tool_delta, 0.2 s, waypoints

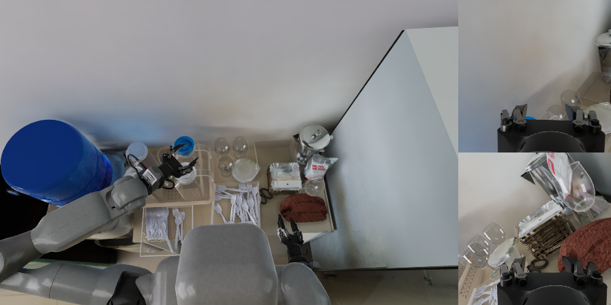R 217 1178 211, -12 34 93, 81 57 -10, 64. L -147 937 402, 51 50 70, 68 27 -68, 65. Camera 1280, -1 92 39, 100 1 0

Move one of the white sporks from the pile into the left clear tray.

R499555477490501556499 L489625534460506557499
